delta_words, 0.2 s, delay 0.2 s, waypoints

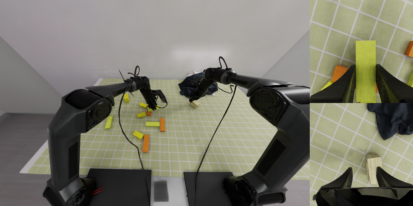R 277 428 439, -5 98 21, 90 -4 43, 44. L -5 456 390, 26 96 8, 33 -1 -95, 28. Camera 504, 1 73 68, 100 -1 0

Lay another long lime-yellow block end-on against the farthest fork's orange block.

R right 15 away 3 tipnear 2 ccw 4 tipleft 1 open 1 L right 16 up 2 away 3 tipaway 1 cw 12 tipright 2 close 28
